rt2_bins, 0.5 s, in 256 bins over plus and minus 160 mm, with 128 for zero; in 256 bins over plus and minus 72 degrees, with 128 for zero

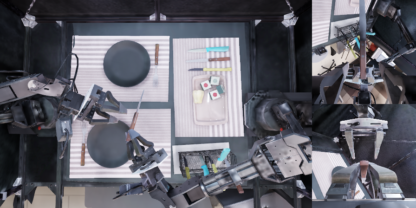R -62 77 315, 83 56 0, 38 -57 73, 13. L -9 109 314, -39 -82 -43, 39 -57 73, 55. Camera -9 -6 863, 6 2 -100, 1 -100 -1

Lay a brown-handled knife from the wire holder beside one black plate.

0 128 128 126 128 128 128 255 125 121 122 128 129 127 31
